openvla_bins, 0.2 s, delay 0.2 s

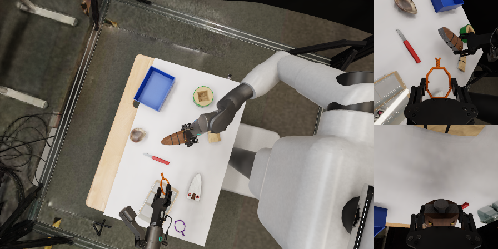R -7 54 833, -34 27 90, 26 95 -18, 59. L -90 256 729, 13 -72 68, 69 -43 -58, 50. Camera 927, -1 -6 -100

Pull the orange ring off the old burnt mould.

131 110 138 138 139 119 62 139 142 137 127 111 124 26
